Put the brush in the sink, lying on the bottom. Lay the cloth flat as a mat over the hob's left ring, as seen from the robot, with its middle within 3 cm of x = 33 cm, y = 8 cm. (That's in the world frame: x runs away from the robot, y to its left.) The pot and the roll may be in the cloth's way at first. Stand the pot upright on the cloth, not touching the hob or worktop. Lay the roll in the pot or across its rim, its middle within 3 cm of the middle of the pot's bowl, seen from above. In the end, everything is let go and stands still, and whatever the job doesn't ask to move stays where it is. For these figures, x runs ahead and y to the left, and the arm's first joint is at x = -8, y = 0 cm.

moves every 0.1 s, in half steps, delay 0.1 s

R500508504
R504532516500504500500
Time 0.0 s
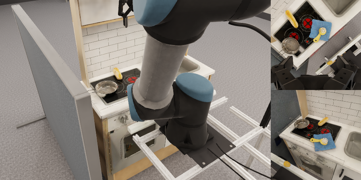C536 R502583464501600499598499482085

R509570534500508500500
R517614548500512500500
R526656556500518500500
R535688556500522500500
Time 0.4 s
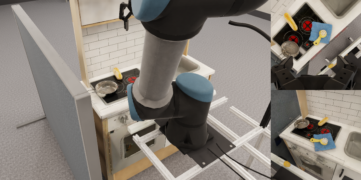C536 R503589468501600499598499480085

R544712547501524502500
R549722530501526502500
R551720511501526502500
R550706491500526500500
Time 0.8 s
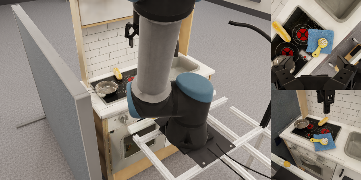C536 R508613475500600500596500471085

R544682476500522500500
R537650468498520501500
R527610469498514501500
R518572474498510501500
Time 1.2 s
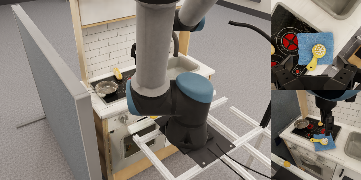C536 R513635474500600500592500462085

R511542483
R505524488
R502514492
R501508493
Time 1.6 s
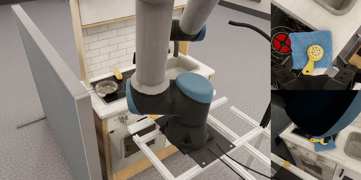C536 R515641472500600500591500459085

R502506495
R500504496
R500504496
hold
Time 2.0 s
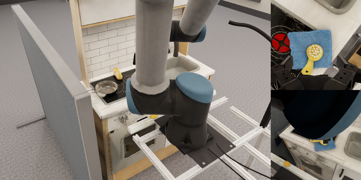C536 R515642471500600500591500458085

hold
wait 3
R499516503
R499550503500504500500
R498568501500506500500
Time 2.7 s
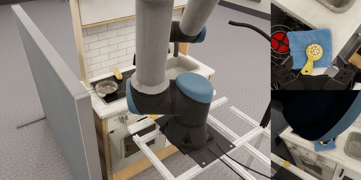C536 R515643471500600500591500458085

R500560500500506500500
R499544498
R499524498
R499512498
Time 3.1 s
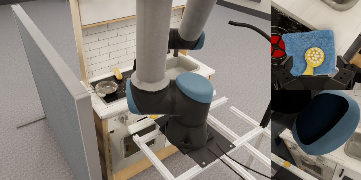C536 R515650471500600500590500456085

R499506498
hold
hold
hold
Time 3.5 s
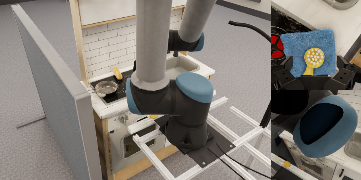C536 R515651471500600500590500456085

hold
hold
R500498500500500500460
R500498500500500500460
R500498500500500500460
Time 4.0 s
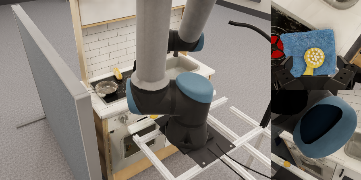C536 R515651471500600500590500456085

hold
R498498501500500500460
R499500503502500499460
R499500503502500499460
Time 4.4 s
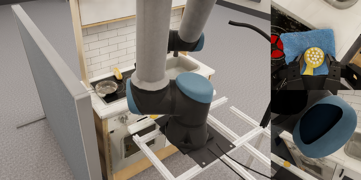C536 R515651471500600499590500456045

R501500502502500499460
R501500502500500500462
R500500500500500500462
R500500500500500500462
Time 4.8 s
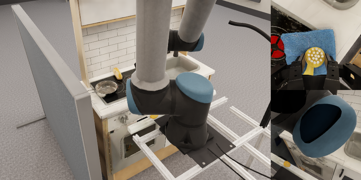C536 R515651471500600500590500456038

R504496503500494500490
R509486513501478497490
R515472524502460495490
R522458536501442493490
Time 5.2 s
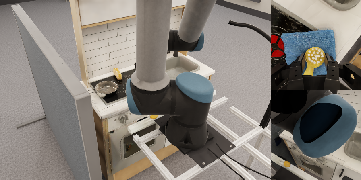C536 R515651471500600500591500459038

R524452539500436491490
R522456536501442493490
R516466525500458496490
R511478517501474497490
